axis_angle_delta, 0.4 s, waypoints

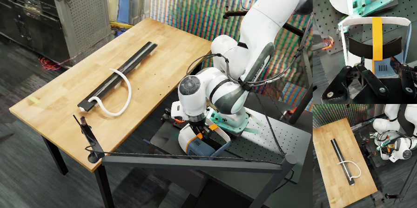R -12 230 139, -9 -30 -95, -95 30 0, 62. Camera -235 895 1030, 38 -56 -73, -81 -58 2

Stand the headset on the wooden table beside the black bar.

position: -0.7 -0.5 -2.2; rotation: -0.01 0.07 1.00 1.2; gripper: 6.2
